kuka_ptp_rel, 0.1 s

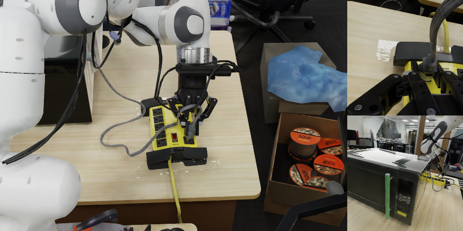R joints -10 41 -29 -102 -3 103 -45, 347 -356 76, -67 5 -74, -10 98 16, 24. Camera -523 -258 1087, 68 -4 -74, -6 -100 0

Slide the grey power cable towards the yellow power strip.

GRIP(0.3)
